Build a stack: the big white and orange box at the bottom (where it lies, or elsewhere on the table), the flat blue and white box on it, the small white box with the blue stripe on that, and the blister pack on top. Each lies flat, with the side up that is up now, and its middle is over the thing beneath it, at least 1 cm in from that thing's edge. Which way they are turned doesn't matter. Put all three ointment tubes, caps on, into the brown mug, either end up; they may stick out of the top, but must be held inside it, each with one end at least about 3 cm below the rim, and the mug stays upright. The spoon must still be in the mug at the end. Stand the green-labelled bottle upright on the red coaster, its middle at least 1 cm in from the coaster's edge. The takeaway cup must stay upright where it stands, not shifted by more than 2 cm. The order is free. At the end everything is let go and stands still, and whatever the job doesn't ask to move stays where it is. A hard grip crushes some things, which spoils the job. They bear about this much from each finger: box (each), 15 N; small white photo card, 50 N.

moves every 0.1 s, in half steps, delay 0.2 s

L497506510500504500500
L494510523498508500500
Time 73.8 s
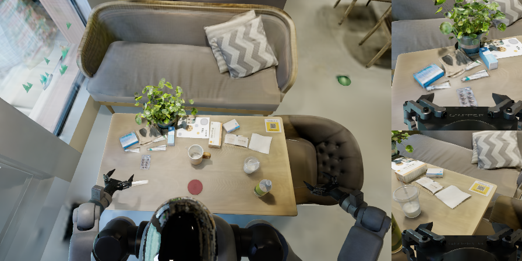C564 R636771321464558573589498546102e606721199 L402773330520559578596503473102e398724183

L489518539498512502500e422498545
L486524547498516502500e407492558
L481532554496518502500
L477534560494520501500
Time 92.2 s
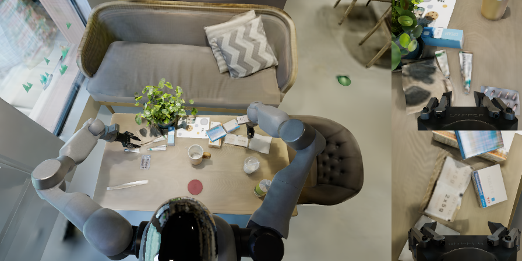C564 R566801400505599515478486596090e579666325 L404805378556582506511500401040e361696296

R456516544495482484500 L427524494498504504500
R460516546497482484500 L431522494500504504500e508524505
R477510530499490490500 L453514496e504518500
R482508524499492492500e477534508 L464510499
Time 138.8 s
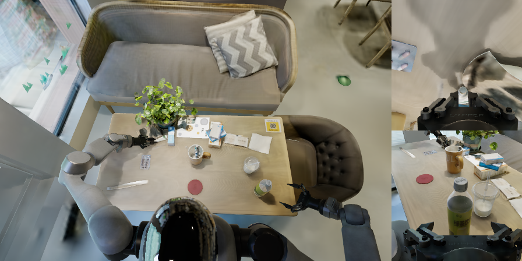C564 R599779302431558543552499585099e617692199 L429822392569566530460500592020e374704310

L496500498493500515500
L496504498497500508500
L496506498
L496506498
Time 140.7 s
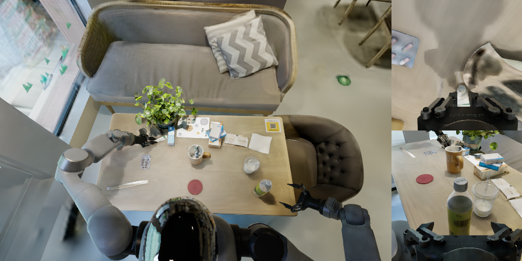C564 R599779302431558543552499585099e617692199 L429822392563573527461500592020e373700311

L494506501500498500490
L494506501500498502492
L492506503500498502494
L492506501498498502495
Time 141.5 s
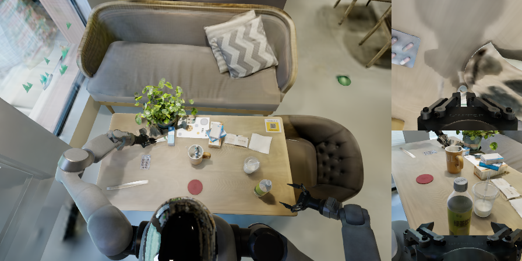C564 R599779302431558543552499585099e617692199 L430823392563572527461500592010e373700311

L494506499
L494506499
L492506499
L492506499
L490500497498498502490
L488494495
L481476490498496500491
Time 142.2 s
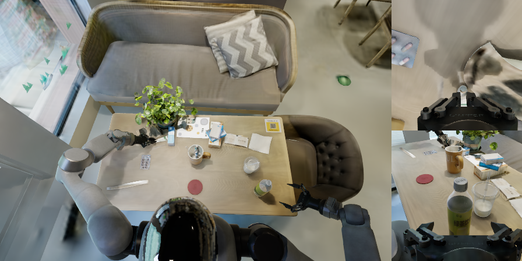C564 R599779302431558543552499585099e617692199 L429823392563573527461500592010e372699310

L479456490498494496491
L495446494495482488491
L516448495488474483491
L529458491486472481491
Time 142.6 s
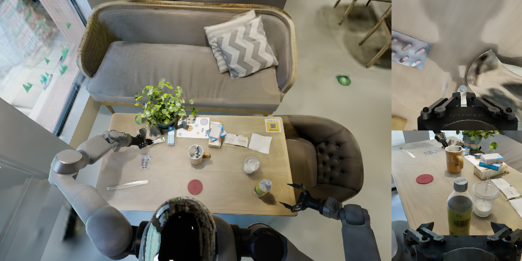C564 R599779302431558543552499585099e617692199 L425818389562573528455504589010e368696306

L532460497488470481491
L532464495486470481491
L530464493486470479491
L530464495486468479491
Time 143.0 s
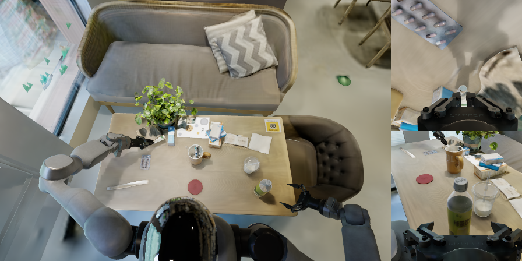C564 R599779302431558543552499585099e617692199 L429813385564569533438521576010e363693300

L527468492486468481491
L531470489486470481491
L531468489486470481491
L529468489484470481491e481504464
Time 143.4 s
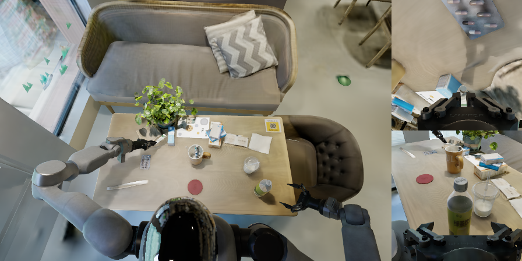C564 R599779302431558543552499585099e617692199 L434808383564565541426537556010e359692294

L527468488486470481491e483506465
L527468490486470481491
L529470487486470481491
L529468489486470481491
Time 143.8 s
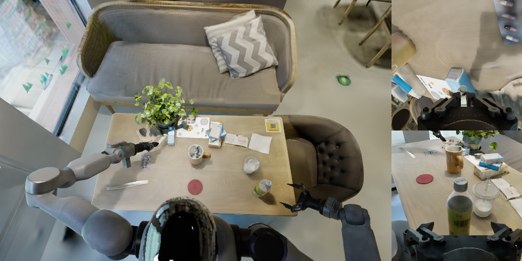C564 R599779302431558543552499585099e617692199 L439803379562563548422554531010e356692287

L527470488486468481491
L525470490486468481491
L527470488484470481491
L525470490484470481491
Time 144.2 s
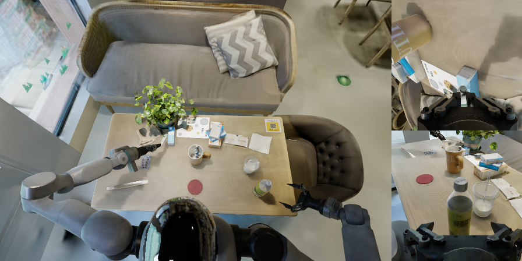C564 R599779302431558543552499585099e617692199 L443800376558561553424564509010e354692284

L527470490486468481491
L525472488486468481491
L527472486484470481491
L525472488485470483491e497510486
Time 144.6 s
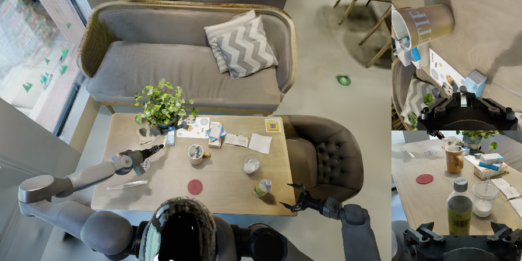C564 R599779302431558543552499585099e617692199 L448796373554561559434573484010e353692282

L525472488486470483491e497512490
L525472488486468481491
L525474488484468481491
L529474485485470483491
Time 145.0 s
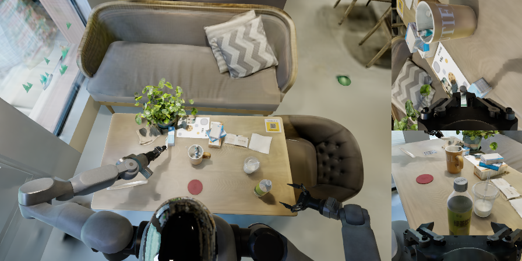C564 R599779302431558543552499585099e617692199 L452792369547562563449577462010e353694281

L529472485485470483491
L531474485484470481491
L529474487486470481491
L529474489486470483491
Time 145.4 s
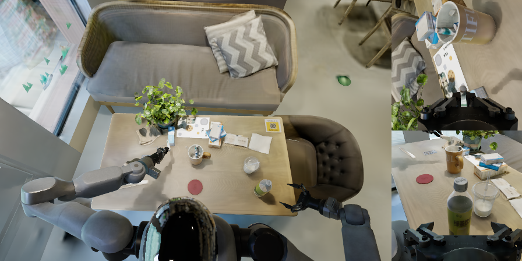C564 R599779302431558543552499585099e617692199 L457788366540565565470576443010e354696282

L529474489485470483491
L529474491484476477491e508500519
L516482497493482491491e519436561
L514482499494478495491
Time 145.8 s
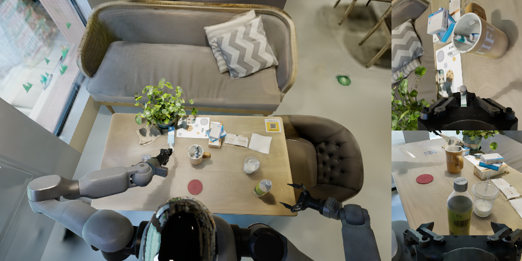C564 R599779302431558543552499585099e617692199 L462785362537567564494571429010e358695289

L510480497488470495491e576372632
L502476498485464493491e564412591
L512474497485464489491e545460554
L528474494487470485491
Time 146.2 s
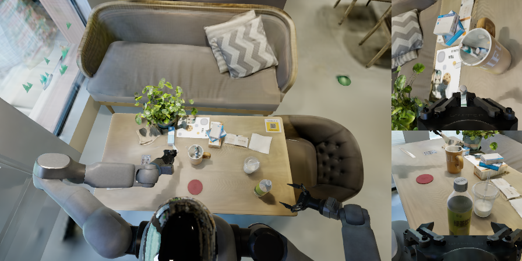C564 R599779302431558543552499585099e617692199 L467782360529571564516562423010e367683306

L532474497486472483491
L534478493485470483491e526502528
L522482500493484491491e526482526
L520482504495488490491
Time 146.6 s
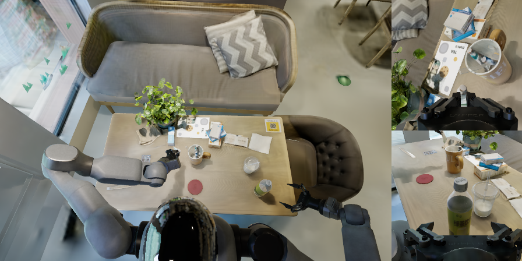C564 R599779302431558543552499585099e617692199 L471779358523576561538551423010e372681312

L514488503491480491491
L520484504493482491491e530478525
L514488505495490494491e528462522
L507488507498492496491
